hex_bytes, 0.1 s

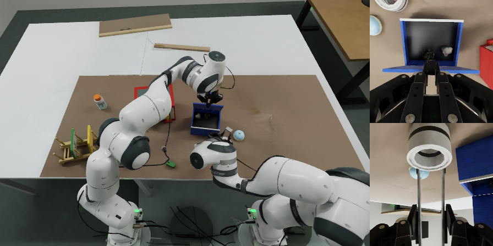R 210 973 490, 49 62 62, -78 -1 63, 44. L 123 899 653, 0 100 3, -99 0 11, 13. Camera 1130, -1 86 51, 100 1 0

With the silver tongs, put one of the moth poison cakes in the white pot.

8878187F881F9138627ED800800800800800800FEB
